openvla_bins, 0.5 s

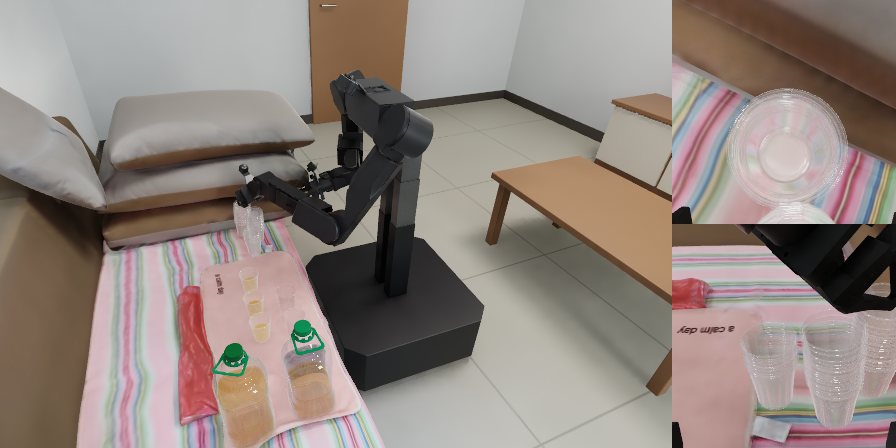R -146 -105 1575, -90 41 -13, -35 -53 77, 84. L -332 -94 1587, -50 30 81, 70 -41 59, 78. Base. Camera 1018, 0 -83 -56

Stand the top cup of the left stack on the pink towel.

128 128 128 128 128 128 216 128 124 130 129 130 130 204 128 128 128
